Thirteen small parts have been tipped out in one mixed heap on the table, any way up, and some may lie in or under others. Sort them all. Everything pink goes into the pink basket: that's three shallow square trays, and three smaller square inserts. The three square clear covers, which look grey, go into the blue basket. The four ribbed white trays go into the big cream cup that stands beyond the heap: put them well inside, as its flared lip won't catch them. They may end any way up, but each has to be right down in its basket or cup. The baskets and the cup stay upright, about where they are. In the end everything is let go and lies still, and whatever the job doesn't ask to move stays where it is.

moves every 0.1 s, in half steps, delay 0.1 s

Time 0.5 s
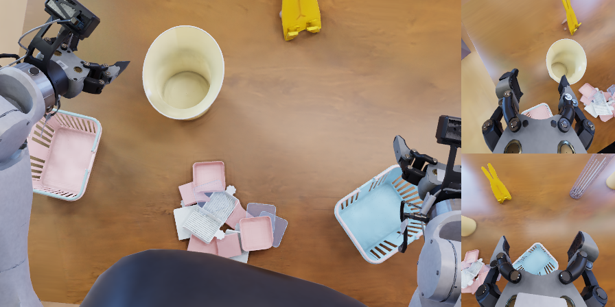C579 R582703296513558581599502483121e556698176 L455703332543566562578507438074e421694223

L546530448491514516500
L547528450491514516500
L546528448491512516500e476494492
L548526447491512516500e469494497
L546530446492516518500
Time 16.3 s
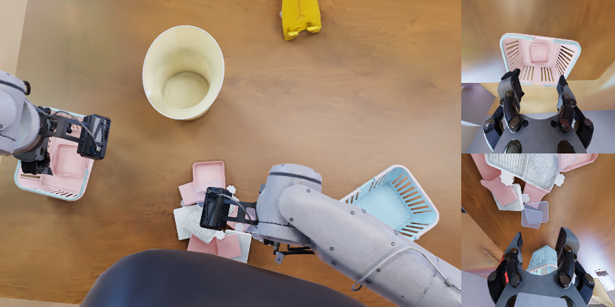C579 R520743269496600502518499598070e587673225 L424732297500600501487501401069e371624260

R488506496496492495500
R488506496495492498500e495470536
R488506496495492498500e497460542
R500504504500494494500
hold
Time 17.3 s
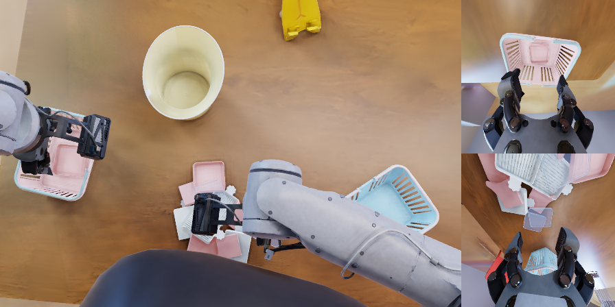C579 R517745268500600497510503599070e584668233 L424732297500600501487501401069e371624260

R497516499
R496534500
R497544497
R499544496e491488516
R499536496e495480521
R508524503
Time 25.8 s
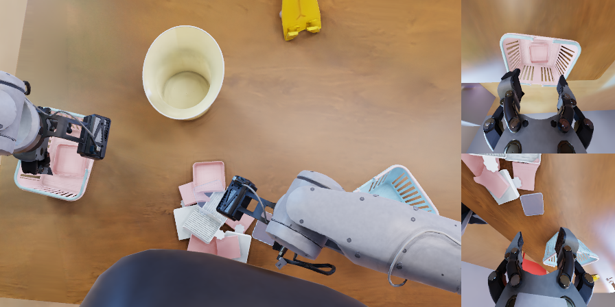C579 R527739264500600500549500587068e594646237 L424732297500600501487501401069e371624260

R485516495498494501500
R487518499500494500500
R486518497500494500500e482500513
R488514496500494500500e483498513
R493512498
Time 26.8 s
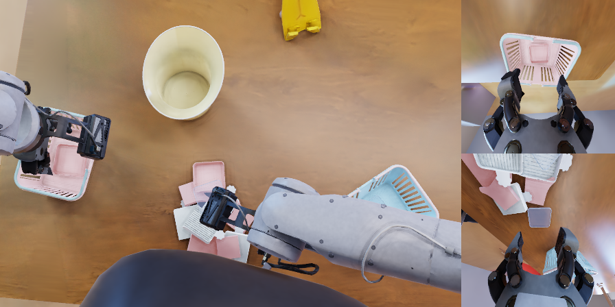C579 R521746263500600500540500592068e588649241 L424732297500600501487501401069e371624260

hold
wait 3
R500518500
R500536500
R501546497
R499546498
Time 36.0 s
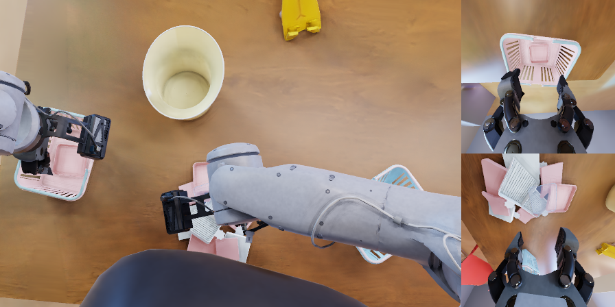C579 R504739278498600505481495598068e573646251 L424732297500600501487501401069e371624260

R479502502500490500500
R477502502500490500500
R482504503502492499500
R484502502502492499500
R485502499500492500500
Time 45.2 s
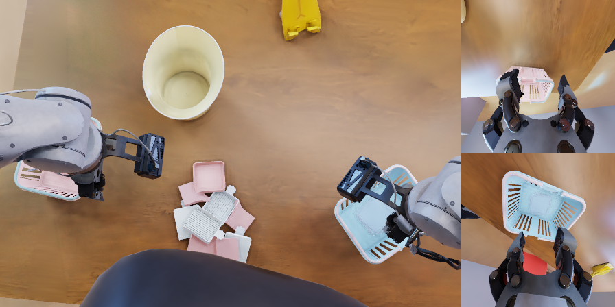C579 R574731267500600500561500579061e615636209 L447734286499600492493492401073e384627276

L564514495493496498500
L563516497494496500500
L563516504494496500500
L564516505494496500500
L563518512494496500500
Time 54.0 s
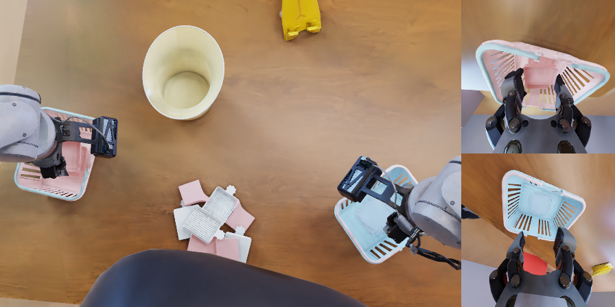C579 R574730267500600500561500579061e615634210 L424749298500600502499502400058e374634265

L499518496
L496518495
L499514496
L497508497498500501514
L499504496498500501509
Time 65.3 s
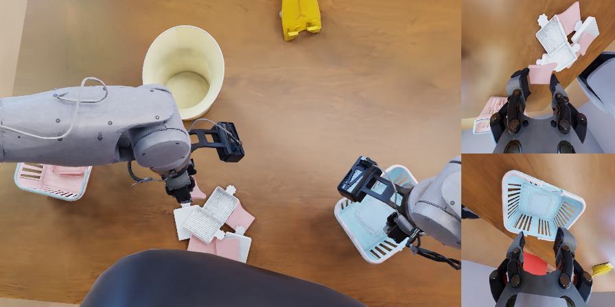C579 R574730267500600500562500579061e615634210 L479742280507597478531477408039e403650283

L438480517507512502490
L437480520507510502490
L436480518509510501490
L436478518510510503490
L438478517507510502490
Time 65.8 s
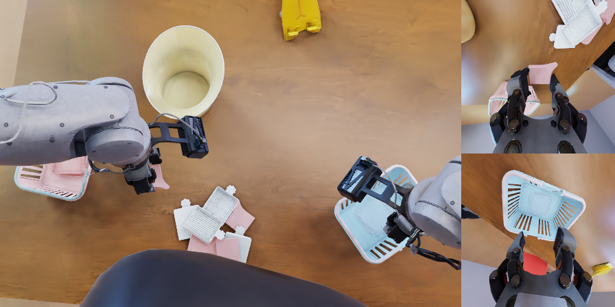C579 R574730267500600500562500579061e615634210 L463737285504599485522484404039e391642279

L439478519507510502490
L437480520509510501490
L438480517509510501490
L437480515507510502490
L438478517507510502490
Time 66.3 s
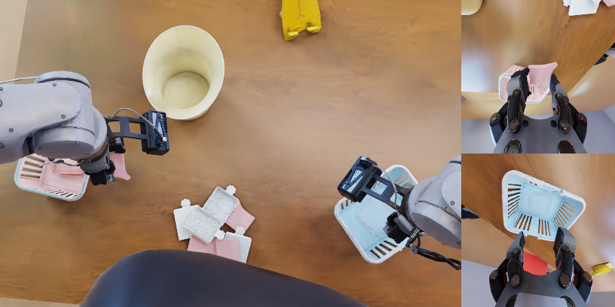C579 R574730267500600500562500579061e615634210 L447732290502600491512491401039e380635271

L439478519509510501490
L436486518509510501490
L436492518507510502490
L437508515508508503490
L440522517509508501490
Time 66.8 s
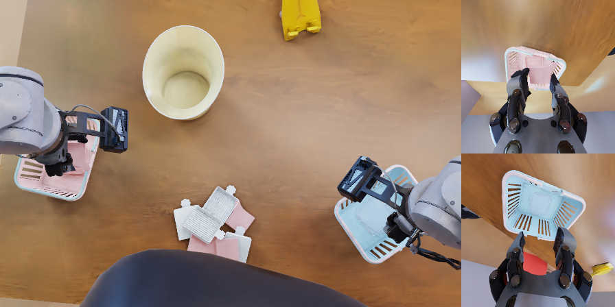C579 R574730267500600500562500579061e615634210 L432728295500600499502499400039e372629261

L452546508
L461558504
L482538498
L490534497
L498540501
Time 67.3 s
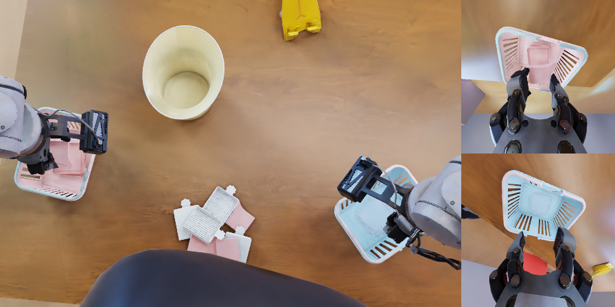C579 R574730267500600500562500579061e615634210 L423737297500600502499502400039e370629259

L494542496
L497530497
L497524499
L497522499
L497520497e504518500
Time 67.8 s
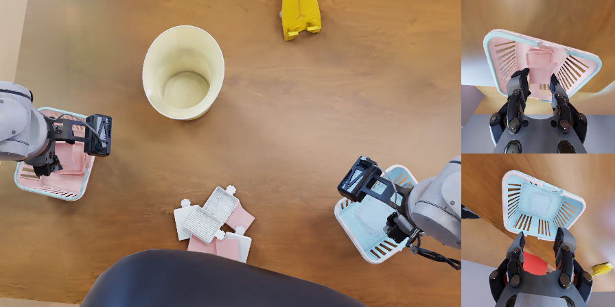C579 R574730267500600500562500579061e615634210 L422745297500600502499502400039e372632262

L499518498e503518501
L499518498
L500516500
L500516500
L499510498
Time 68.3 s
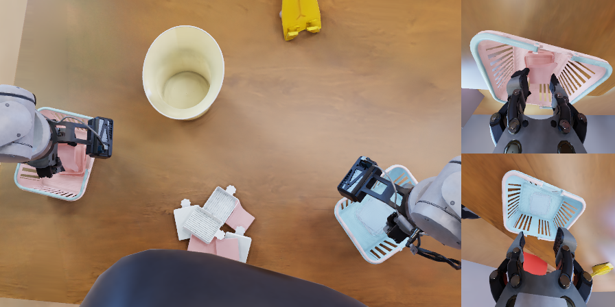C579 R574730267500600500562500579061e615634210 L422749297500600502499502400039e373635262

L499506498499500503514
L498502501499500503509
L500502500500500500506
hold
hold
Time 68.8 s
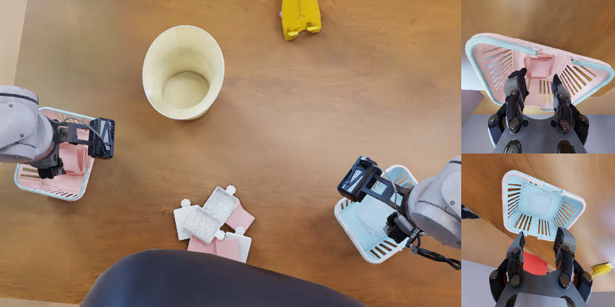C579 R574730267500600500562500579061e615634210 L422750297499600501499501400047e373635262

hold
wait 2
L500480500
L502460499
L519432495
L533414492
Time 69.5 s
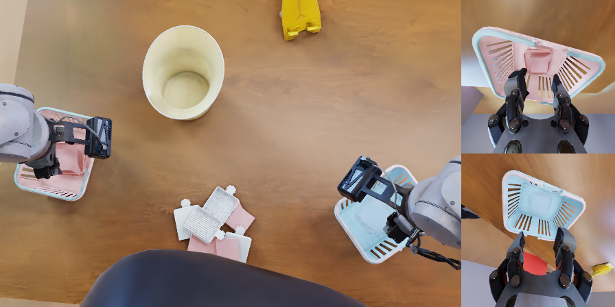C579 R574730267500600500562500579061e615634210 L422744296498600501500501400047e372634261

L553428486497510499517
L559448482494516500517
L570470475494518500510
L571482477494518500500
L573492472493518498500
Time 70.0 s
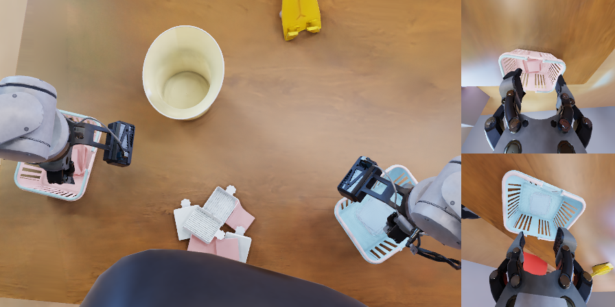C579 R574730267500600500562500579061e615634210 L435731291497600496491496401063e374633264

L572496475494516500500
L571500473492516501500
L571502473492516501500
L567506474494516502500
L568508472494516500500
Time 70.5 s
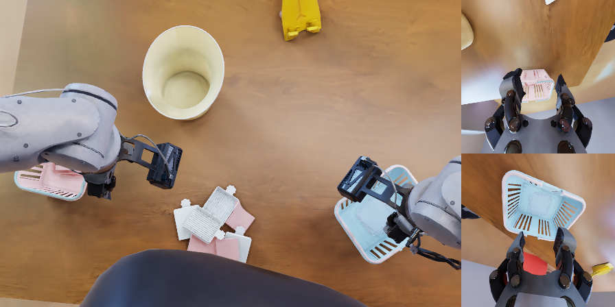C579 R574730267500600500562500579061e615634210 L452731284494599490477489403063e385639275

L568510472492516501500
L567510472493516503500
L567512472493516503500
L565514473492516501500
L565518473492516501500e578504535
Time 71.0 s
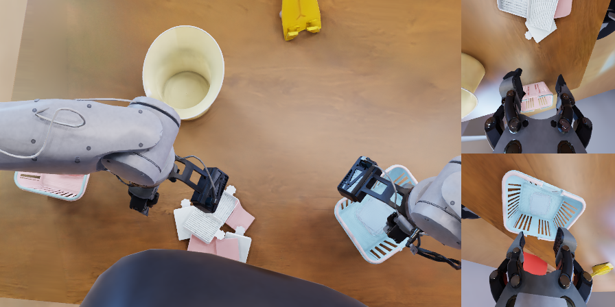C579 R574730267500600500562500579061e615634210 L469734277491598484464482408063e401646284

L565520473493516503500e584496534
L536510488499510503500
L532508488498508501500
L537510486496510501500
L540510481494510500500e558488516
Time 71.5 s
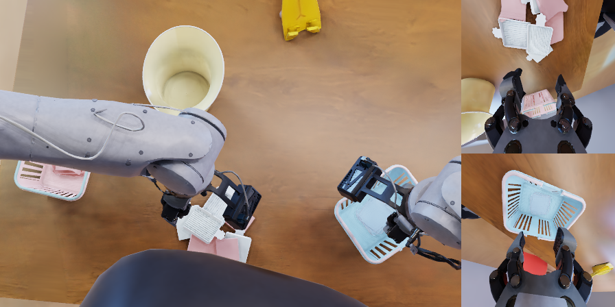C579 R574730267500600500562500579061e615634210 L481737272488597481455478413063e416647289

L521508488496506501500e541474517
L515504499501506502500
L519504495
L520504490498504501500
L516506492496504501500e531486507
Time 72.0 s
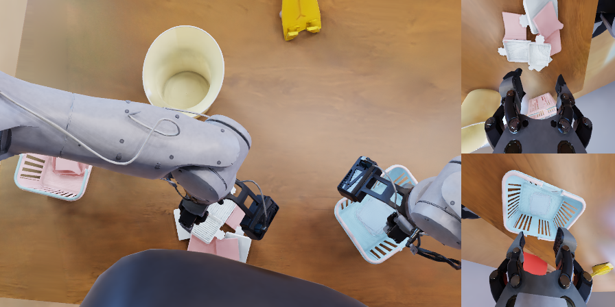C579 R574730267500600500562500579061e615634210 L487739270486597480451476416063e425645291

L514506492e531480507
L511502500500504500500
L511502496498504501500
L512504493498504501500
L509502495
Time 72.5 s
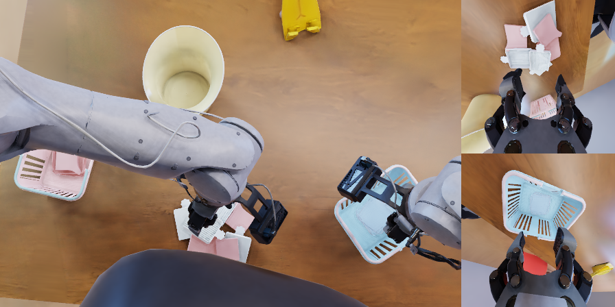C579 R574730267500600500562500579061e615634210 L491740268485596478449474418063e431644292

L503500497e512488504
Le508486503
hold
hold
hold
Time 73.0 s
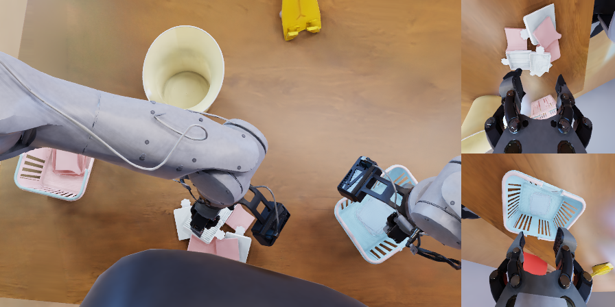C579 R574730267500600500562500579061e615634210 L491740268485596478448473419063e433643292

hold
L498518494502502499500
L495536491
L490544485502504499500
L491544486
L493534488
L493526492
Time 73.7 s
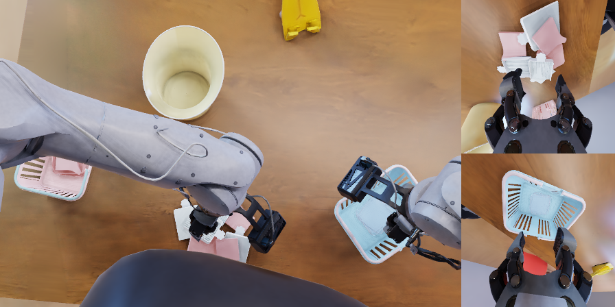C579 R574730267500600500562500579061e615634210 L491749266486597480446476419063e434647291

L496518495
L496514495
L499506496500502500467
L499502496500500500467
L499500498500500500479
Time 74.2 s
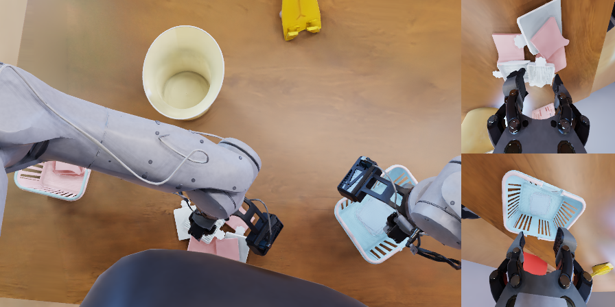C579 R574730267500600500562500579061e615634210 L490752265486597480446476419044e434649290

L499500498500500500495
hold
L497498497
L497484499
L498470501
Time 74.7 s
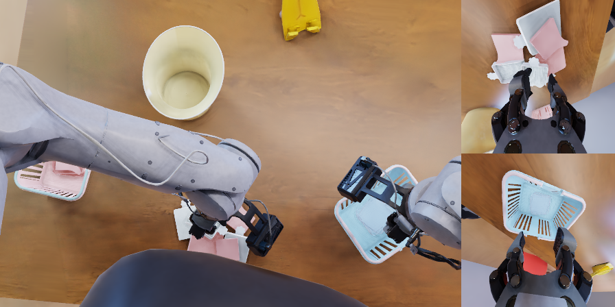C579 R574730267500600500562500579061e615634210 L490752265485597480446475419031e434648291

L503444503
L503424503
L506438504
L504462505
L501484502
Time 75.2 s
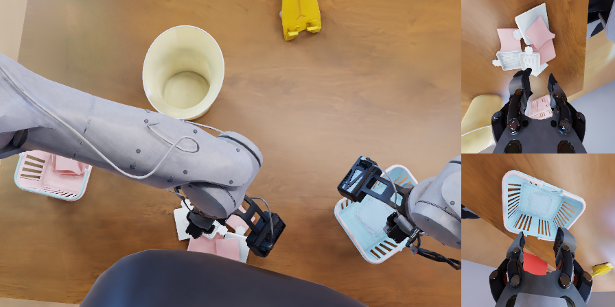C579 R574730267500600500562500579061e615634210 L490739265485597480446475419031e431642293

L503494503
hold
hold
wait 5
L500502500500500500534
L501504502500500500534
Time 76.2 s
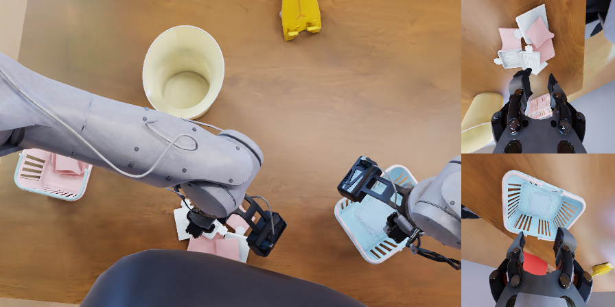C579 R574730267500600500562500579061e615634210 L490737265486597480446476419036e431641293

L501520504505500496522
L502534506510502492505
L497548503512502491500
L497556503514500491500
L495554498509500495500
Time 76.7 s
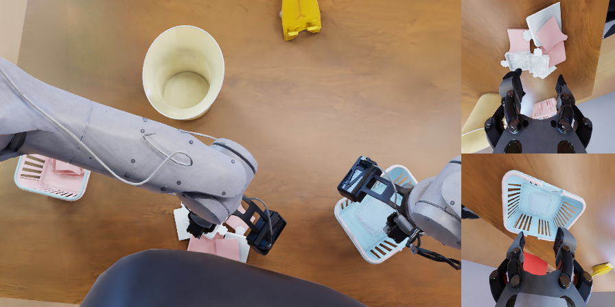C579 R574730267500600500562500579061e615634210 L492745268492599489445487418064e430644292

L493548492504500499500
L495538493
L493528492
L496520495
L497516497
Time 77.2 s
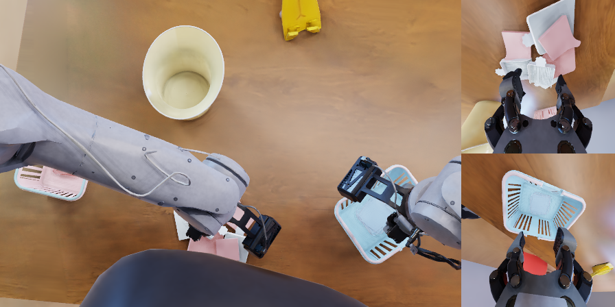C579 R574730267500600500562500579061e615634210 L491754267494600493445491417064e431649290

L497508497500500500467
L496504495500500500467
L496502495500502500479
L496502495498502501484
L496502495498500501484
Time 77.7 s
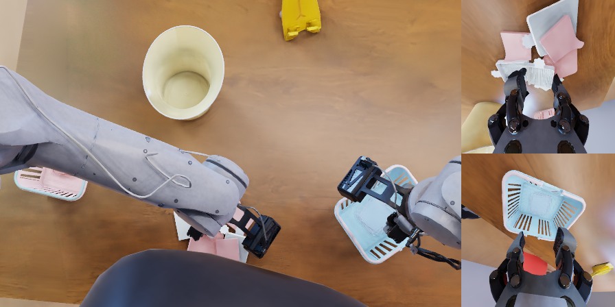C579 R574730267500600500562500579061e615634210 L491755267494600493445491417048e431649290

L497500497500500500484
L497486499
L497470499
L503442501
L505422502
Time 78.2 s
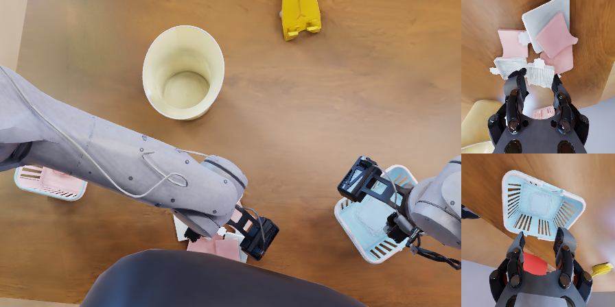C579 R574730267500600500562500579061e615634210 L490751266493600493445490417048e430648291

L506438504
L506462504e488488502
L503484503e494498500
L504494499
hold
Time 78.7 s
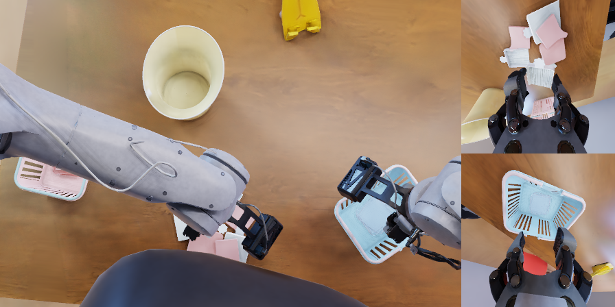C579 R574730267500600500562500579061e615634210 L490741267494600493445491417048e427642292

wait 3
L497486525500496500490
L493474548502492499490
L493468567506488498490
L492468567504488499490
L492466569504488499490
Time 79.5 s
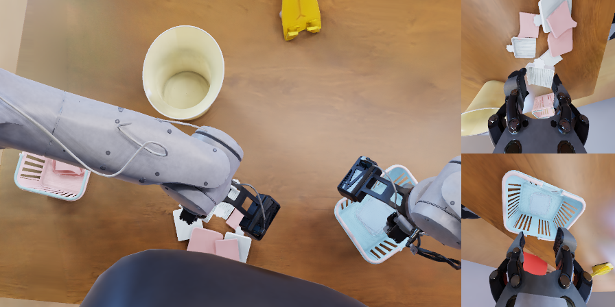C579 R574730267500600500562500579061e615634210 L489736275495600493449492414048e423639293

L492466569506486498490
L492468569506488498490
L490470570504488499490
L491474572504488499490
L491476572506488498490
